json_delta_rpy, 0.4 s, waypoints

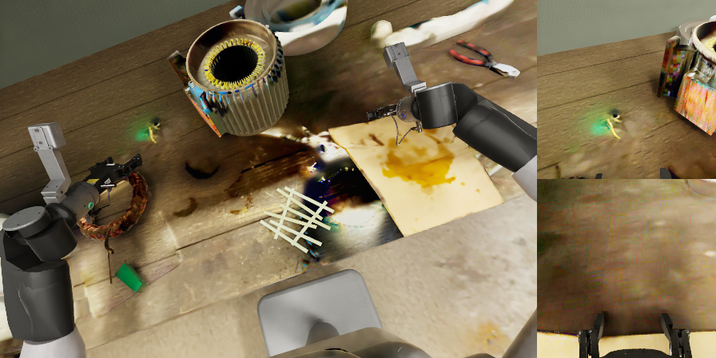R 551 -364 15, 55 -4 -84, -7 -100 0, 69. L 567 318 153, 77 -22 -60, -27 -96 0, 70. Camera 150 -35 719, 40 4 -91, -26 -95 -16

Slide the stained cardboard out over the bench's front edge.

{"right": {"position": {"x": -20.9, "y": -0.4, "z": -6.0}, "rotation": {"roll": -0.3, "pitch": 0.6, "yaw": 0.2}, "grip": 1.00}}
